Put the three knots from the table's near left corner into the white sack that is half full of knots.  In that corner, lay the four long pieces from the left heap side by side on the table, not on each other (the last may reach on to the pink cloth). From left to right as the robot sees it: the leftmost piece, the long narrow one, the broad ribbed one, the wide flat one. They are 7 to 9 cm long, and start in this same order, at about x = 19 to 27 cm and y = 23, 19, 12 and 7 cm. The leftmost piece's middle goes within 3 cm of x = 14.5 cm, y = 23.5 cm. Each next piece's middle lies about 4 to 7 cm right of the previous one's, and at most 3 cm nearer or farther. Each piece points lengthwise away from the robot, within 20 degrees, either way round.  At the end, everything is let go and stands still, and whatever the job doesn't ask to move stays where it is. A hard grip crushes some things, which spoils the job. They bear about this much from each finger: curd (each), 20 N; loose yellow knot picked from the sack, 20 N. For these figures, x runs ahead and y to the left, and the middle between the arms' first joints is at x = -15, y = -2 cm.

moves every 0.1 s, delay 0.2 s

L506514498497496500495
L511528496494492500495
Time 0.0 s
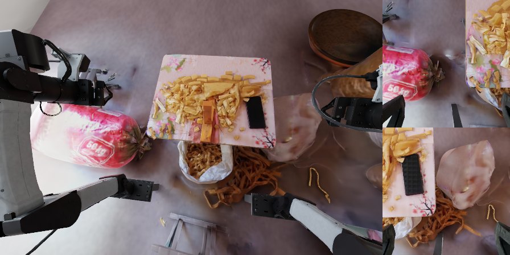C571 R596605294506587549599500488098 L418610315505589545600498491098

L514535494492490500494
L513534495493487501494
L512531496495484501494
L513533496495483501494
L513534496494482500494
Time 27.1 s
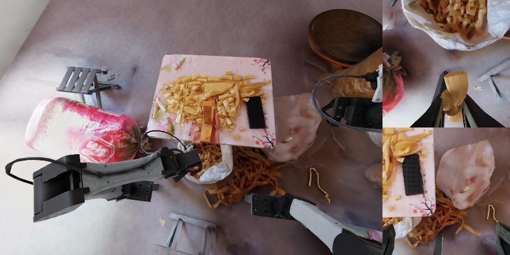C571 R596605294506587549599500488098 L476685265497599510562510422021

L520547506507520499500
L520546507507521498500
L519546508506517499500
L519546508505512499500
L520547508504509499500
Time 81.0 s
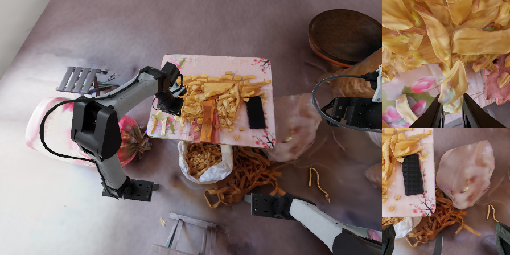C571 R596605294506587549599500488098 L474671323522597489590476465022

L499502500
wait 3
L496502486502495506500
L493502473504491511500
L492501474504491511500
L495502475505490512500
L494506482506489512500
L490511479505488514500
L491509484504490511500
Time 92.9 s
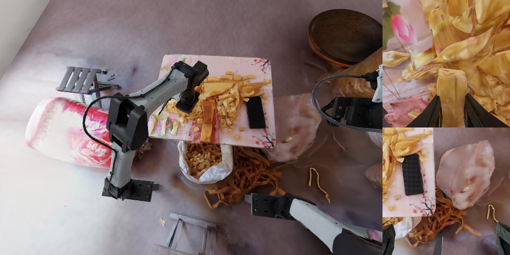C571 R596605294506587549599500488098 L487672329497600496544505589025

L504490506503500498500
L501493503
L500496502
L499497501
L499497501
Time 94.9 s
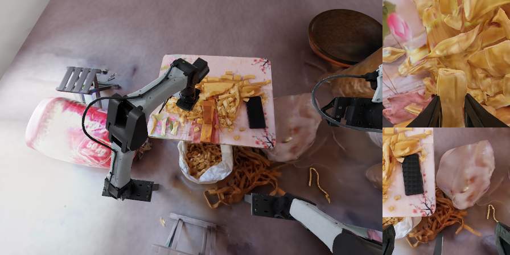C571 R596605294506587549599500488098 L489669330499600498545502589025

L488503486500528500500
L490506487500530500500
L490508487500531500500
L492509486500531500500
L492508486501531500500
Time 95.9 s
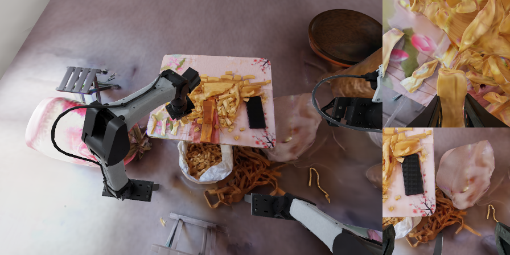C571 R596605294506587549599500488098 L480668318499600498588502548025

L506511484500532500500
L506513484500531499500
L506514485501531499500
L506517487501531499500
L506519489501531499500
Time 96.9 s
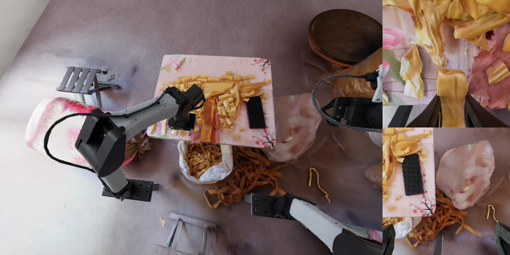C571 R596605294506587549599500488098 L482674308499600499599501485025

L502522498499506501500
L501524497499506501500
L501522497498504501500
L500521497498504502500
L500519496498503502500
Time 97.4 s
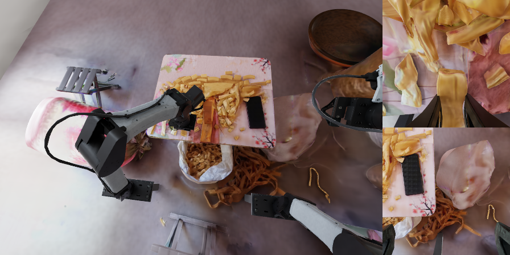C571 R596605294506587549599500488098 L483676308500600500598500481025

L500519496497503502500
L499519495497502502500
L499519495497502502500
L499516495497502502500
L500509497
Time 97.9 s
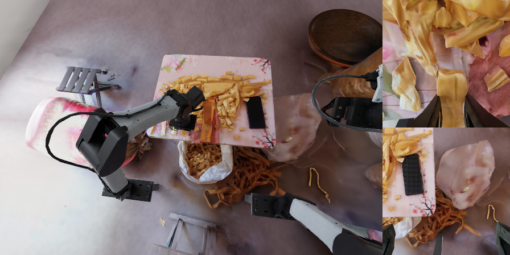C571 R596605294506587549599500488098 L483678308500600500598500479025

L502503500
hold
hold
hold
hold
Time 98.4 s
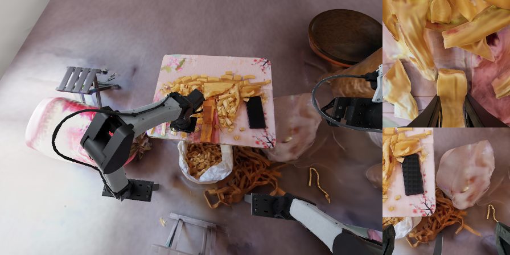C571 R596605294506587549599500488098 L483681307499600499598501478025

L500500499500500500514
L500500499500500500511
L500500499500500500506
hold
hold
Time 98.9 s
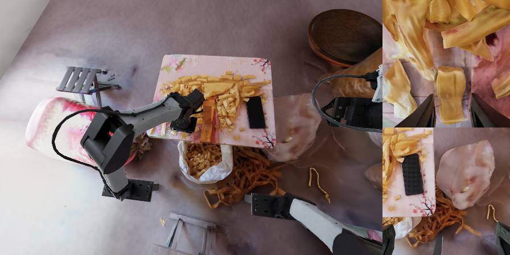C571 R596605294506587549599500488098 L483681307499600499597501478036

hold
L500481500500498500500
L500461500
L487444502500494500500
L476432504501491498500
L467441503501491499500
L466457502500492500500
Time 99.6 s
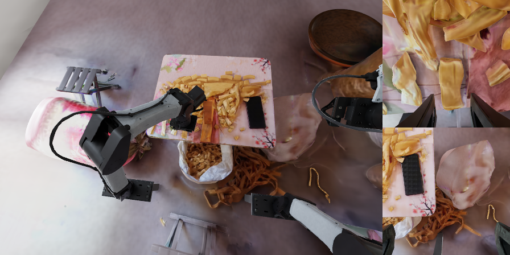C571 R596605294506587549599500488098 L482672307498600498598501479036

L473474500499494500500
L480482499499496500500
L484483500
L486482500
L486483500
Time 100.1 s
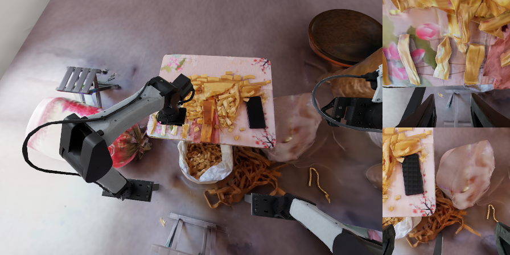C571 R596605294506587549599500488098 L472663309498600497599502487036

L487484500501498499500
L487485500
L487486499
L490487499
L492488499
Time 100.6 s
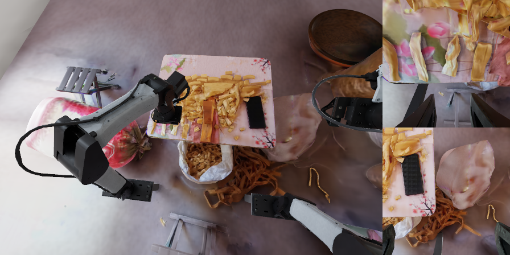C571 R596605294506587549599500488098 L470660309498600497599502489036

L494490498
L495491498
L495491499
L495491499
L496492499
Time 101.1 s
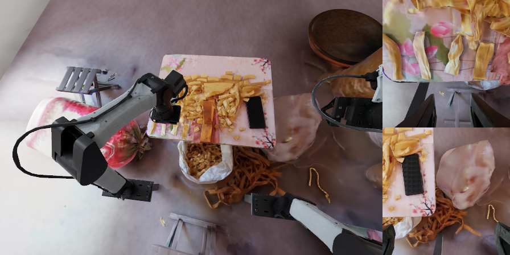C571 R596605294506587549599500488098 L468660309498600497599502489036

L497494499
L499498499
hold
hold
hold
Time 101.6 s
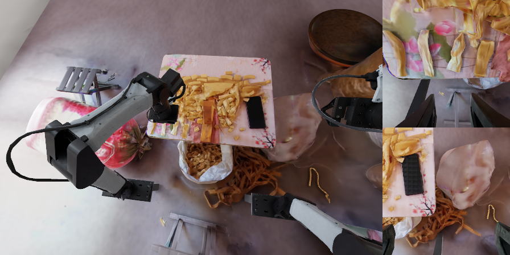C571 R596605294506587549599500488098 L467657309499600498599501489036

hold
hold
hold
hold
hold
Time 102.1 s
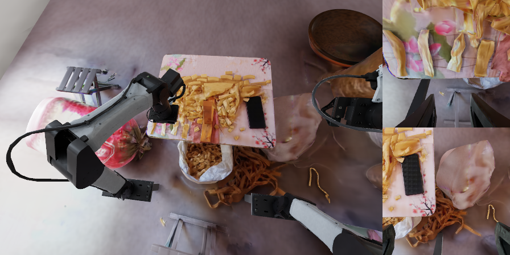C571 R596605294506587549599500488098 L467657309499600498599501489036

hold
hold
hold
hold
hold
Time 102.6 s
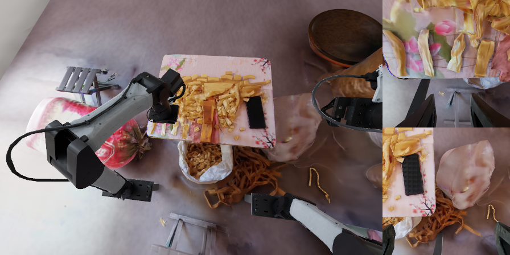C571 R596605294506587549599500488098 L467657309499600498599501489036

done
